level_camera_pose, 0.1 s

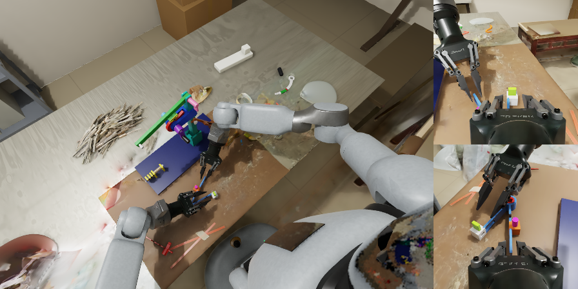R -55 926 287, -32 71 -63, -89 0 45, 19. L -40 904 206, 75 51 42, 49 -1 -87, 36. Camera 960, 0 90 44, 100 0 0
R486732322468571437411500545019 L490726302575551542549499413036

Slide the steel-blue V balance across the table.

R485735319468571437411500545018 L494728303575550542549500413036
